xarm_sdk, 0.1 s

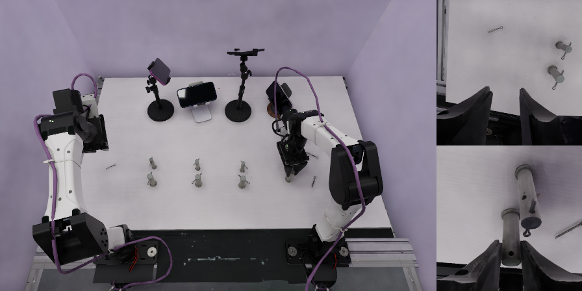R 265 -245 54, -2 -1 -100, 19 -98 0, 19. L 266 372 222, 49 10 -87, 21 -98 0, 30. Camera -183 13 960, 52 0 -85, 0 -100 0
right.set_servo_cartesian([264.7, -245.4, 53.8, 179.8, 0.9, 10.9])
right.set_gripper_position(191)
left.set_servo_cartesian([266.1, 371.5, 221.9, -179.9, -29.8, 11.9])
left.set_gripper_position(298)

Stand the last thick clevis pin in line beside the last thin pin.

right.set_servo_cartesian([262.1, -245.0, 53.4, 179.9, 1.2, 10.9])
right.set_gripper_position(432)
left.set_servo_cartesian([266.1, 371.6, 222.0, -179.9, -29.9, 11.9])
